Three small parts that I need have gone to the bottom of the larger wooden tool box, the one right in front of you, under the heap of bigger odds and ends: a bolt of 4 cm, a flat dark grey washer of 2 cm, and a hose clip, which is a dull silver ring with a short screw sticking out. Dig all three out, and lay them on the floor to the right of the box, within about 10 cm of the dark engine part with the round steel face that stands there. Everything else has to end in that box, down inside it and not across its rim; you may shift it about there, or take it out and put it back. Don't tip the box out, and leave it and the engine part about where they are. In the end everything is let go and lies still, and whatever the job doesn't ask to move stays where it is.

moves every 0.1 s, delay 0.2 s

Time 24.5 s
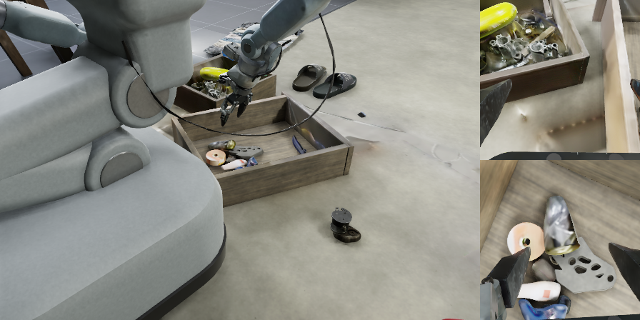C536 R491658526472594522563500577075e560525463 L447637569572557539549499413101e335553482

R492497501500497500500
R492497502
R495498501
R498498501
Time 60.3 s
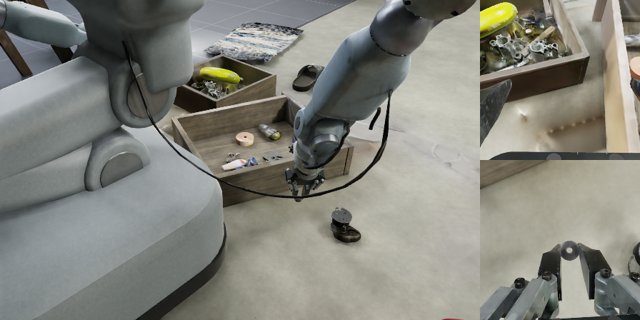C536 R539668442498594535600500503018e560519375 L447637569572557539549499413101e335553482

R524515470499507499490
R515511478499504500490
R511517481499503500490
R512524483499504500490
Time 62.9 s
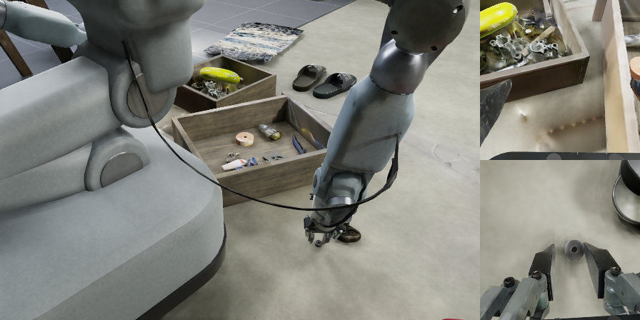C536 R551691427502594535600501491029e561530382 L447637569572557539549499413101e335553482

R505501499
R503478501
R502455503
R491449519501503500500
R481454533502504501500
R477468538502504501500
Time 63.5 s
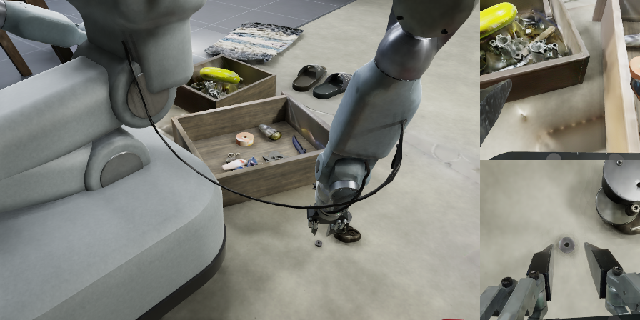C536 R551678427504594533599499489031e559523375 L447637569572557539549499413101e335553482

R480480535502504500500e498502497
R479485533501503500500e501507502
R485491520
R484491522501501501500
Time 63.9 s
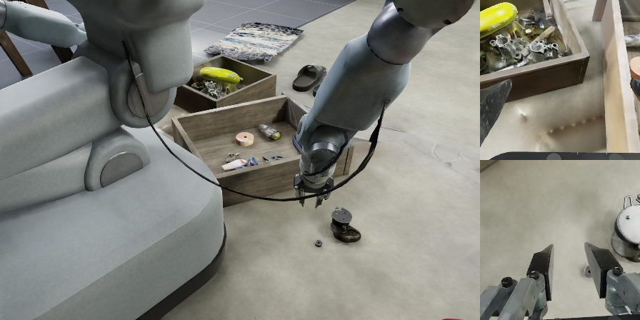C536 R543668441507594534599499483031e558520372 L447637569572557539549499413101e335553482

R483490524500503501500
R479487532501503501500
R486492520
R485492520500501500500
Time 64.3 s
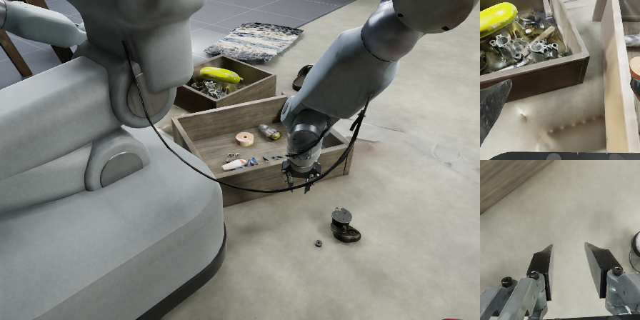C536 R537664451507594534598500479031e560523375 L447637569572557539549499413101e335553482

R483490523499503500500
R477486533501503501500e505515515
R485492520e501511507
R485494521501502501500
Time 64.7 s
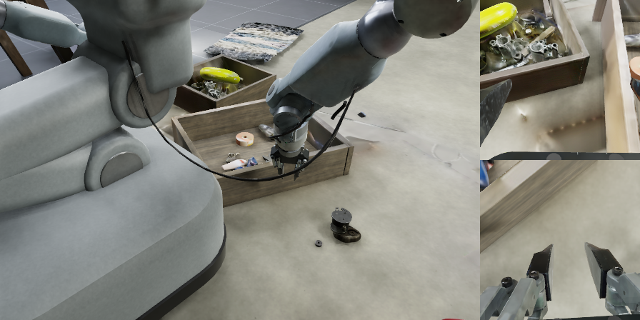C536 R532661458509594533597499476031e562526380 L447637569572557539549499413101e335553482

R483493524500503500500
R478490533501503500500
R485494521
R486497522501502501500
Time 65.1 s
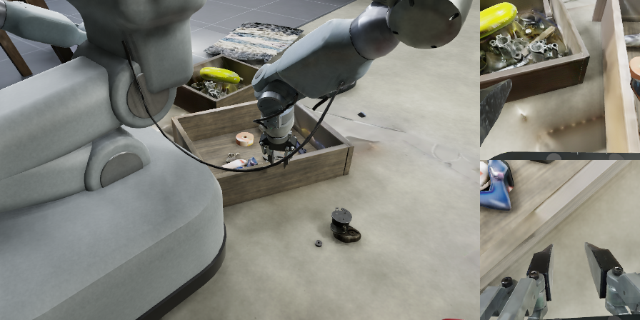C536 R525658469511594533596499471031e564532388 L447637569572557539549499413101e335553482

R484500525500505500500
R479498533501504500500e498530528
R486499521e496521515
R487503520500503501500
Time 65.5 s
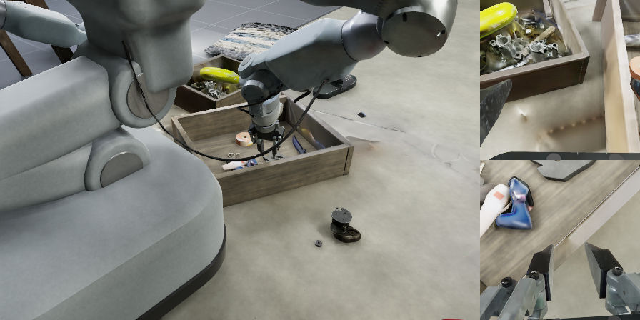C536 R519657479512594533594500466031e565540399 L447637569572557539549499413101e335553482

R485508525499505500500
R480507533501504500500
R488505520
R489508518500502500507e491520515
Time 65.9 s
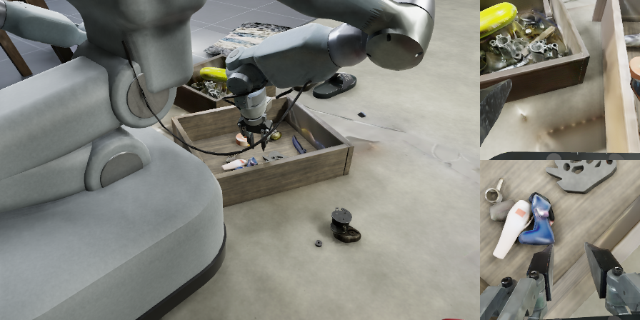C536 R513658488513594532592500462031e563548407 L447637569572557539549499413101e335553482

R486512524499504500507e486526521
R481513530500504501505
R490508519
R490509518500503499505
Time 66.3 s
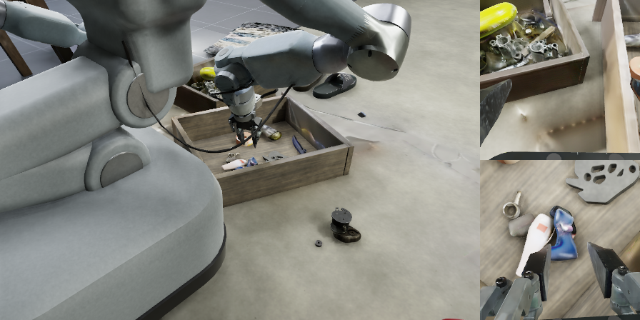C536 R506662499514594531591501458037e558558418 L447637569572557539549499413101e335553482

R486512524500504499505
R481512528500503501500
R491509518
R493507515500502500500e487514509
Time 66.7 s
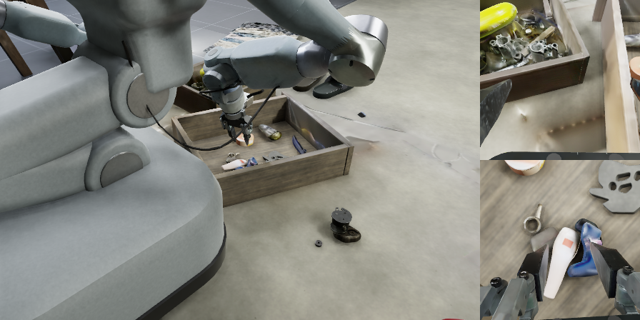C536 R500666508515594531589500454042e553565427 L447637569572557539549499413101e335553482

R492508514500503499500e486514509
R491507514
R494506511500502500500
R496505508
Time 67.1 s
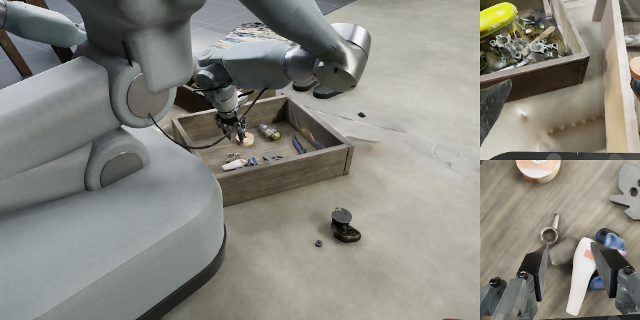C536 R497669514517594531588500452042e548570433 L447637569572557539549499413101e335553482

R496504507
R497503506
R497503506500501500500
R496504505
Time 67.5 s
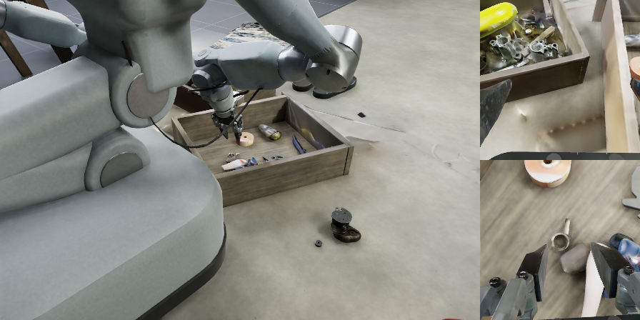C536 R495670517517594531587500451042e546572436 L447637569572557539549499413101e335553482

R496503505500502500500
R498502503
R499501502
hold
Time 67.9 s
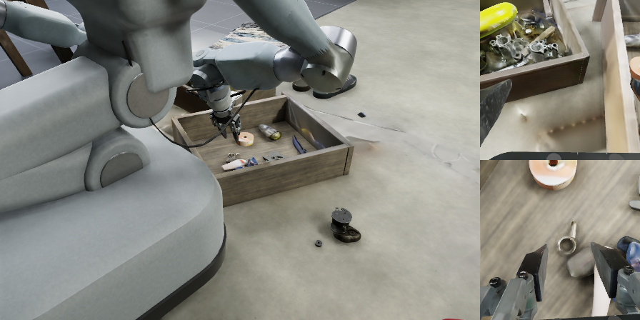C536 R494671519518594530586500450042e544573438 L447637569572557539549499413101e335553482

hold
hold
R500511499496496503500
R499522499492492505500
R505525502492492503493
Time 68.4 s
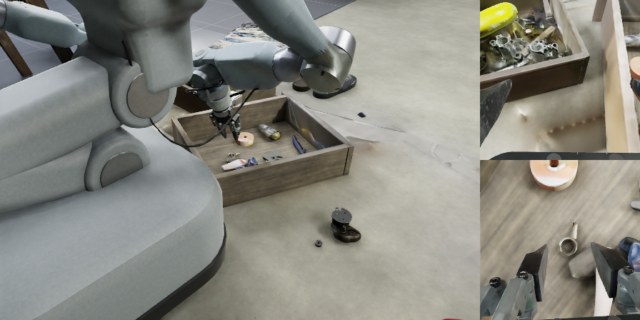C536 R492673518514595528588501452042e544573439 L447637569572557539549499413101e335553482

R505525502493493502493
R505525500495496501495
R505525500e489511498
R502519498e490511494
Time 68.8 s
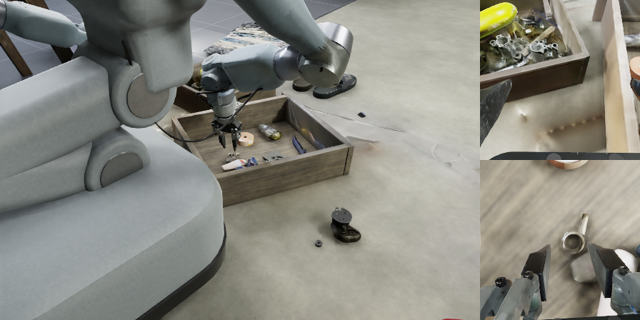C536 R493683519508598520592501460036e542573442 L447637569572557539549499413101e335553482

R498513496
R500504500500500500465
R501501500500500500465
R500500500500500500477
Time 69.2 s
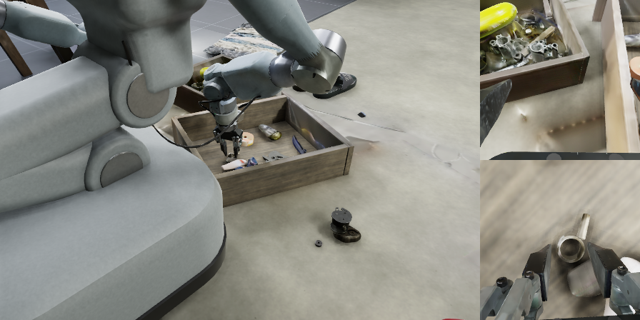C536 R494688518508598519592500461030e540575441 L447637569572557539549499413101e335553482

R500500500501500500477
R500500500501500500477
R500483499
R500466499
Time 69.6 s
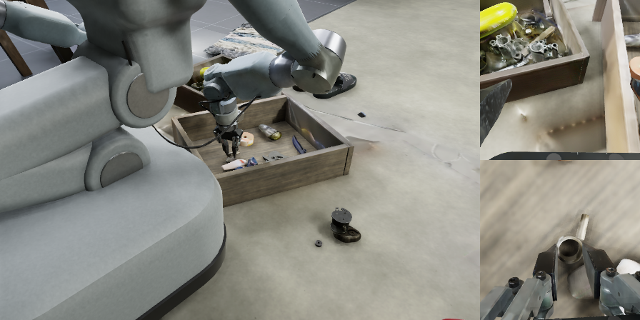C536 R494688519508598520592500460024e541575441 L447637569572557539549499413101e335553482

R500456504
R499455505e509493493
R505456497501496500490e515489488
R510458489501493501490
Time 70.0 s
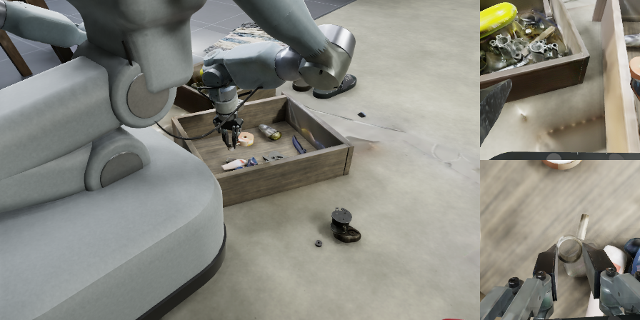C536 R494673518509598519592499461024e546571438 L447637569572557539549499413101e335553482

R520463480501489500490
R524466475501486500490
R515481483501491500490
R504493495e509487499
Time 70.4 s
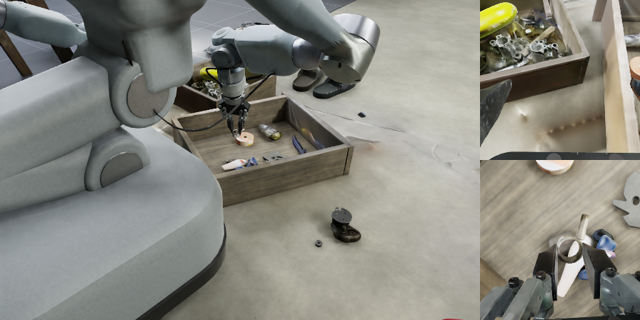C536 R501659510505598520597500475024e553564431 L447637569572557539549499413101e335553482

R498499499e503494506
hold
hold
hold
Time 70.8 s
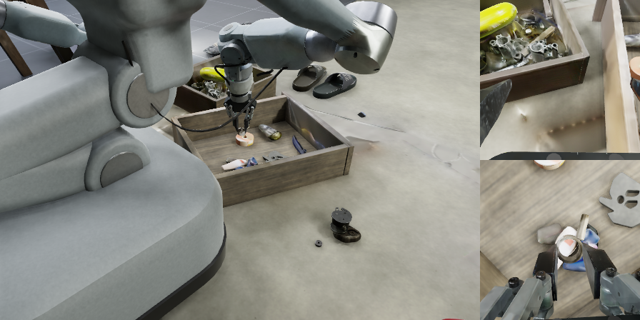C536 R502657508505598521597501477024e558558427 L447637569572557539549499413101e335553482

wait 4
R509500489500492500490
R518500477500484500490
R518500480499490499490e517471492
R516499480499489499490e517468496
R520499477500483499490
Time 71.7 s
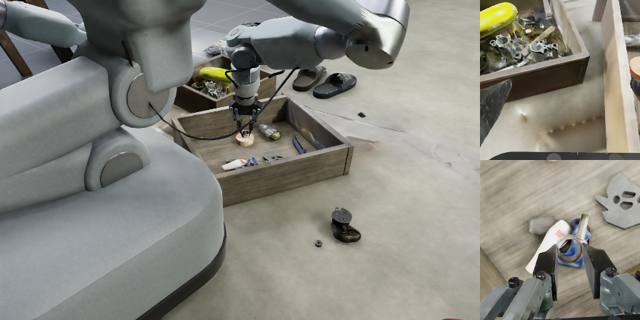C536 R505657504501598522599501489024e561553423 L447637569572557539549499413101e335553482

R519501479499490499490
R516500479499490499490
R519499475500484500490e513462491
R517501479499490500490e512464502
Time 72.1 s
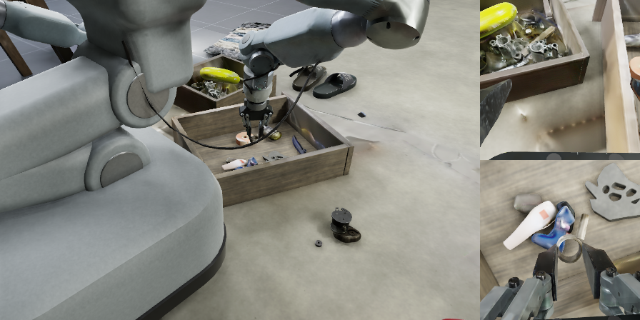C536 R511657496498598522600500508024e567542419 L447637569572557539549499413101e335553482

R521500480499489498490
R521500475499483499490
R518501479499490499490
R518500480499490499490e505471502
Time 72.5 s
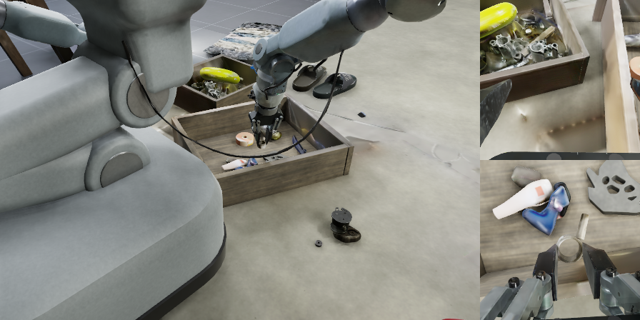C536 R519657487492597521595501532024e571528417 L447637569572557539549499413101e335553482

R520500475500484500490e505464503
R520500481499490499490
R521503479499490499490
R521504476500484499490e501477500
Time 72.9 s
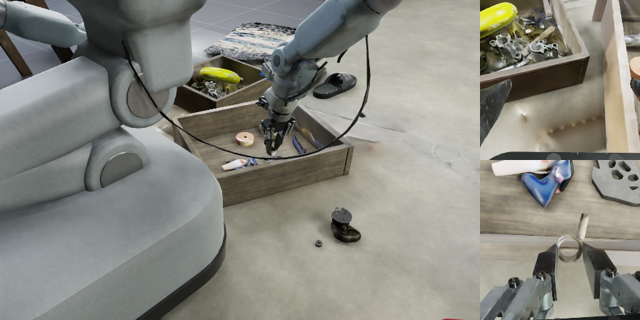C536 R525657479489598519588500547024e572518415 L447637569572557539549499413101e335553482

R519505480499491499490e501482505
R518506482499492499490
R521509477499487499490
R523511474499489499490
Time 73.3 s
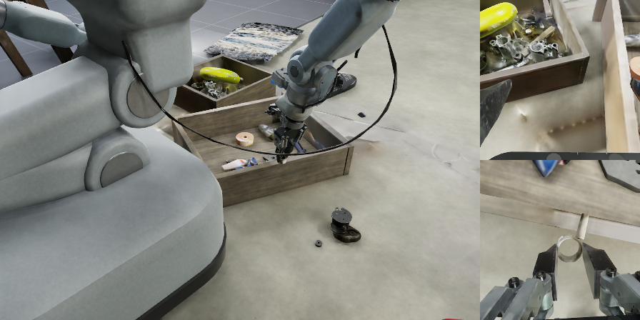C536 R530658472486597518578500562024e572511415 L447637569572557539549499413101e335553482

R523514476499490499490
R523517474499489499490
R525518474500488499490e500504495
R523519474499488500490e500507496
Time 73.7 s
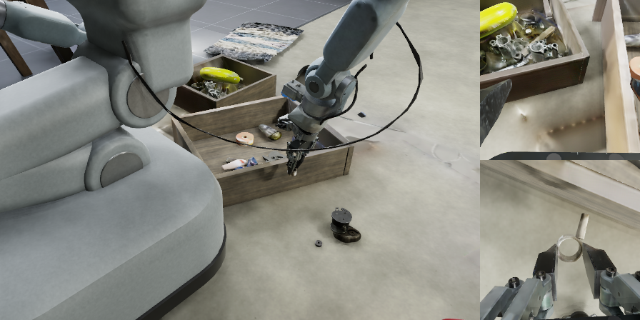C536 R538663462483598514565500576024e572510415 L447637569572557539549499413101e335553482

R522522473499488500490
R521521475499488499490
R518526477499491499490
R514528483499494499490
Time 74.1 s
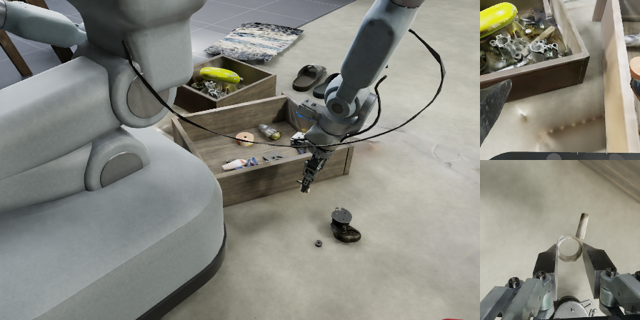C536 R546671452481598511549500587024e572513415 L447637569572557539549499413101e335553482

R512527485499495499490
R507516491
R505515495e499513498
R503516498e498515499
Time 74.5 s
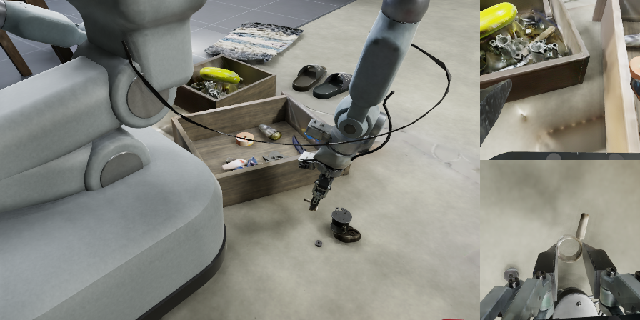C536 R550680447481598509543500590024e572519418 L447637569572557539549499413101e335553482

R502516498
R502513500
R501510501
R501508500
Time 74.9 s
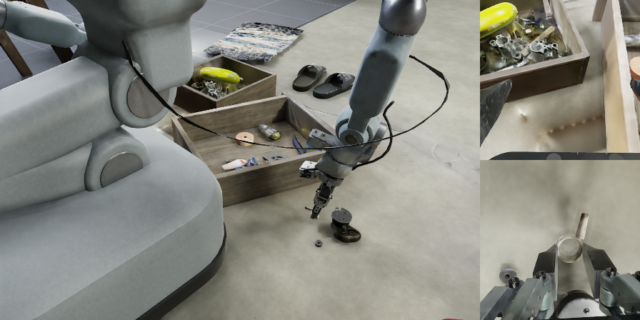C536 R551686446481598508542500591024e572523419 L447637569572557539549499413101e335553482

R501508500
R502508501
R502508501
R502506501
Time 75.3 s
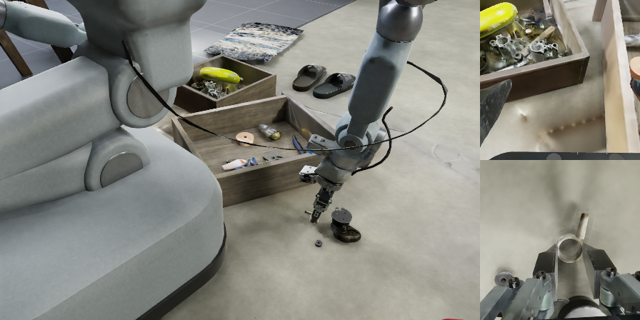C536 R551689446481598508542501591024e571526420 L447637569572557539549499413101e335553482

R501503501
R500501502
hold
hold
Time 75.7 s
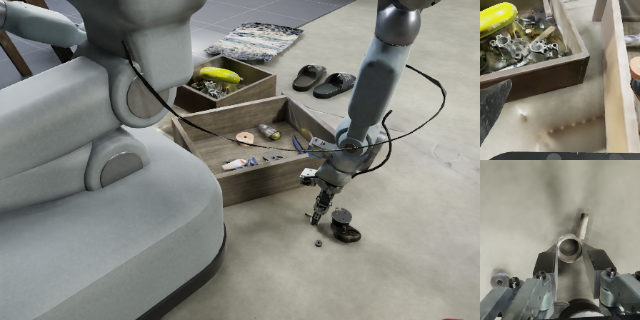C536 R552690445481598508542500591024e571528420 L447637569572557539549499413101e335553482

hold
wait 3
R501500500500500500514
R501500500500500500514
R500500500500500500512
